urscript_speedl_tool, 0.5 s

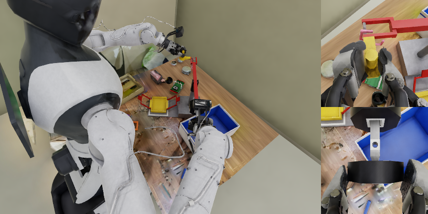R 177 642 372, 5 68 74, 100 0 -7, 79. L 145 630 859, 88 45 -19, -19 -4 -98, 16. Camera 919, 0 81 58, 100 0 0

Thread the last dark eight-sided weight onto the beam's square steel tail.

speedl(in_tool([0.015, 0.001, 0.020, 0.00, 0.00, 0.00]), a=5) # right
rq_move(173) # right
speedl(in_tool([0.000, 0.000, 0.000, 0.00, 0.00, 0.00]), a=5) # left
rq_move(231) # left
